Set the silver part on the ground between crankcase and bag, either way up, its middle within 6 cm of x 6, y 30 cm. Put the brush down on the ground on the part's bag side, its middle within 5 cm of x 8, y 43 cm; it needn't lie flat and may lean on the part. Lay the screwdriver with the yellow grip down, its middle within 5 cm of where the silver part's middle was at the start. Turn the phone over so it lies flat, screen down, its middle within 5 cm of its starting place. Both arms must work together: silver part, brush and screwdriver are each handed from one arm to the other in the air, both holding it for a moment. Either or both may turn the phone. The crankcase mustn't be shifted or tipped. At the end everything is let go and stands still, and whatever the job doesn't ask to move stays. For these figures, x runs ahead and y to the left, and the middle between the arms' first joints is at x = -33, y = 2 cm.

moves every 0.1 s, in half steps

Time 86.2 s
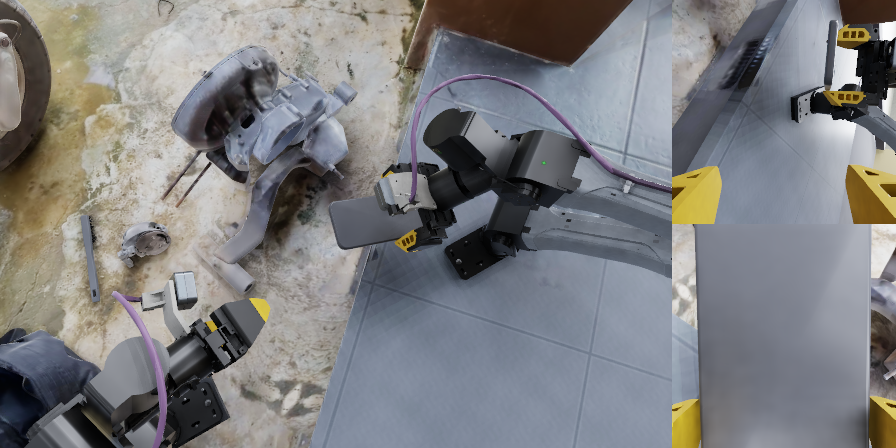C575 R524669300433573483476501597078 L473651260561554557550417524060

R561520545489538484490 L417532467478500531500
R561520538489538484490 L421536460477500533500
R559518537488538485490 L422536458475498532500
R559512537490540486490 L423536457474498531500
R558510539490540486490 L422536456475496529500
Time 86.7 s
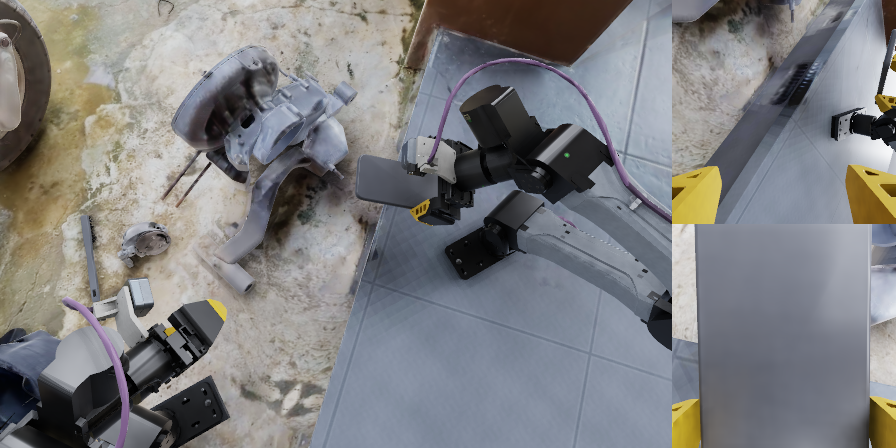C575 R534671313436577503511505599078 L457654259546567558560428536060

R558504536490540489490 L423534454476494527500
R557498538492540490490 L426532452474494526500
R557494538495540492490 L429530451472494525500
R554488538498538492490 L432528450473494524500
R558488539498540492490 L433532449469492523500
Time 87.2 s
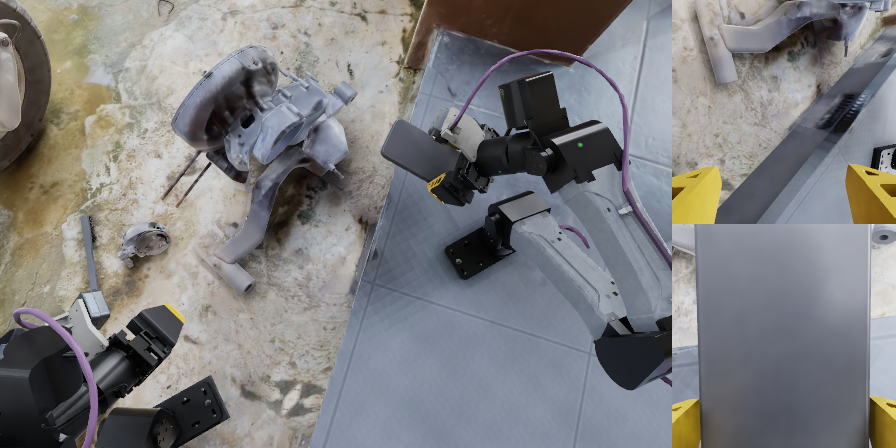C575 R546672324445580521544506590078 L440657255526578557564442550060

R563488539496542491490 L432534446467492522500
R568490538495544490490 L432534446466490521500
R570492535492542490490 L433534444465490518500
R574494529492542490490 L434534440466490517500
R580494527492542490490 L433534437464488515500
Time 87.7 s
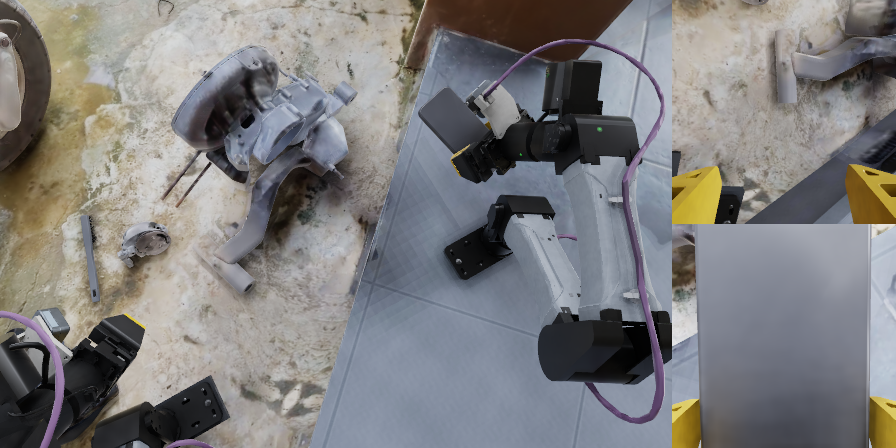C575 R561672334460583538573504568078 L423662249506587549560458568060

R583494519492542490490 L436536432464488513500
R585492515490540489490 L442538431463488510500
R585492508490538489490 L444542423464486506500
R584494501489538491490 L451546420463484503500
R560494495490526494490 L475544430467492496500
